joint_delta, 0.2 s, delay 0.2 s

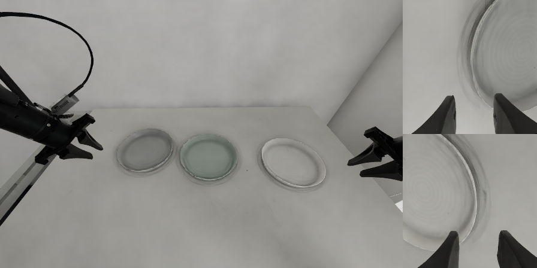R joints -27 92 -56 28 55 2, 301 -354 110, 28 29 -92, -65 -64 -40, 27. L joints 15 99 -66 -29 55 -9, 359 309 103, 25 -32 -91, 58 -71 40, 25. Camera 87 21 430, 71 0 -70, 0 -100 0

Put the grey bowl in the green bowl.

R500500503500500500499 L485532516481458517501
